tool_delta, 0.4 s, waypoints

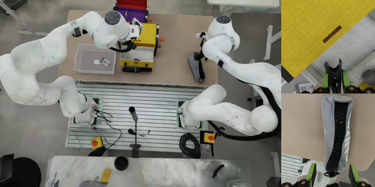R 408 1017 452, 3 98 -17, 98 1 21, 55. L -70 937 517, 15 98 16, 74 0 -67, 20. Camera 1164, 0 98 22, 100 0 0

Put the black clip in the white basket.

R500500499500500500499 L500500492500499500480
